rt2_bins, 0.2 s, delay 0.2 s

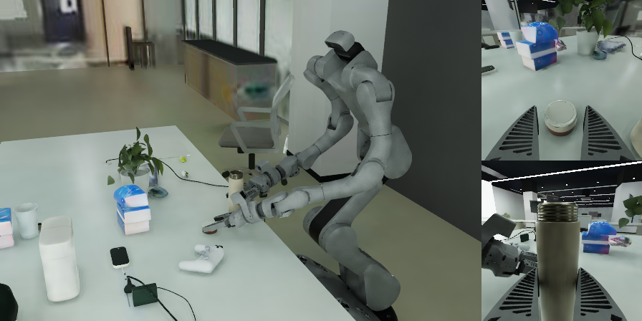R 429 -78 98, 93 31 -20, 32 -95 0, 72. L 554 -9 32, 63 -63 -45, -71 -71 0, 87. Camera 1026 1622 924, -32 -88 -34, -94 34 0

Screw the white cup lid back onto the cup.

0 128 128 128 128 128 128 189 128 128 127 127 128 128 158
